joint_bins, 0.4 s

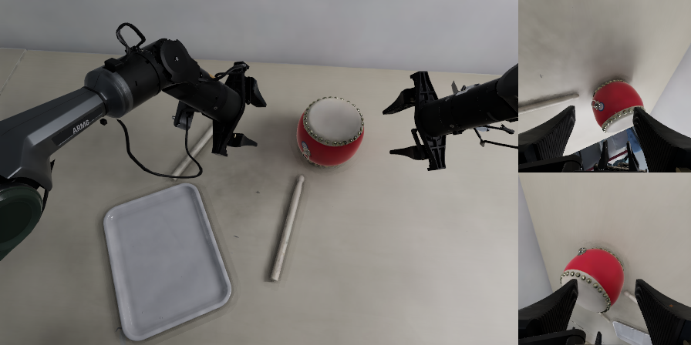R joints -3 115 -86 32 54 49, 455 -248 132, 31 41 -86, -88 -23 -43, 68. L joints -22 123 -98 -36 49 -78, 449 21 133, 24 -53 -81, 92 -15 37, 70. Camera 82 -23 619, 47 4 -88, 9 -100 0

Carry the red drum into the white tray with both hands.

125 156 97 137 144 145 181 128 160 87 116 142 103 185
